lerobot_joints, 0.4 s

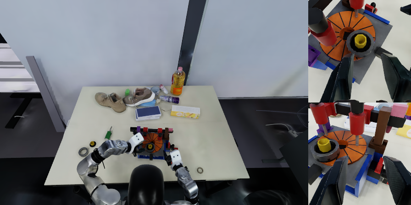R joints -19 -20 -16 -59 49 81 -4, 296 -95 153, 86 44 -25, 47 -88 4, 42. L joints -74 62 -28 -17 -94 72 0, 296 42 175, 40 -64 -66, -83 -55 3, 33. Camera -84 -17 987, 66 2 -75, 7 -100 3
{"right_j1.pos": -19.4, "right_j2.pos": -20.4, "right_j3.pos": -16.1, "right_j4.pos": -58.9, "right_j5.pos": 48.9, "right_j6.pos": 81.4, "right_j7.pos": -4.5, "right_grip.pos": 50, "left_j1.pos": -74.1, "left_j2.pos": 61.6, "left_j3.pos": -28.5, "left_j4.pos": -17.3, "left_j5.pos": -93.6, "left_j6.pos": 72.3, "left_j7.pos": -0.2, "left_grip.pos": 39}

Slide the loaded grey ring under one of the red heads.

{"right_j1.pos": -30.6, "right_j2.pos": -8.0, "right_j3.pos": -5.4, "right_j4.pos": -52.1, "right_j5.pos": 78.2, "right_j6.pos": 92.2, "right_j7.pos": -48.0, "right_grip.pos": 50, "left_j1.pos": -64.8, "left_j2.pos": 69.4, "left_j3.pos": -21.6, "left_j4.pos": -16.9, "left_j5.pos": -74.7, "left_j6.pos": 57.4, "left_j7.pos": -29.8, "left_grip.pos": 46}
